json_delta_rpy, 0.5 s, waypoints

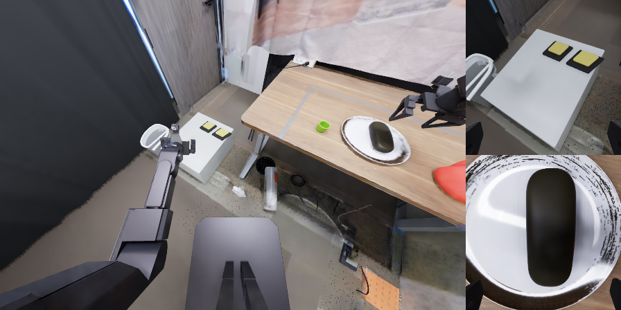R 552 -598 129, 18 -6 -98, -33 -94 0, 99. L 601 279 -52, 83 11 -54, 2 -99 -16, 99. Base. Camera 218 23 471, 50 0 -87, 0 -100 0

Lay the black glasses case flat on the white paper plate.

{"right": {"position": {"x": -1.9, "y": -4.5, "z": 3.7}, "rotation": {"roll": -0.4, "pitch": -0.3, "yaw": -0.4}, "grip": 1.00}, "left": {"position": {"x": 0.0, "y": 0.2, "z": 0.0}}}
